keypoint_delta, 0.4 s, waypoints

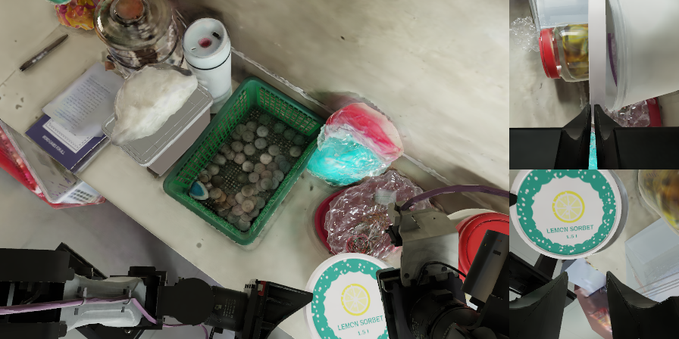R 186 556 -25, -3 96 29, 98 -2 17, 37. L 71 672 -2, 96 18 -21, -17 98 3, 2. Camera 795, -1 95 30, 100 1 0

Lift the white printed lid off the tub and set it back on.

R500500500495500499504500501 L504510500498526506506460505
